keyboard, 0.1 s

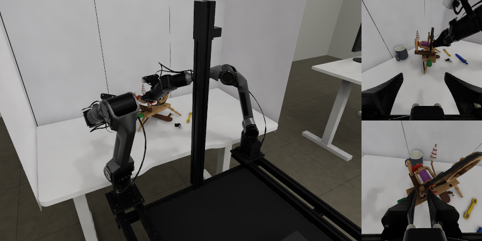R -156 530 1127, -46 64 61, 81 1 59, 23. L -265 539 989, 28 40 87, 95 1 -31, 100. Camera 705, 0 50 87, 100 0 0

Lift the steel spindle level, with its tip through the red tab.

R> r1 s8 q2
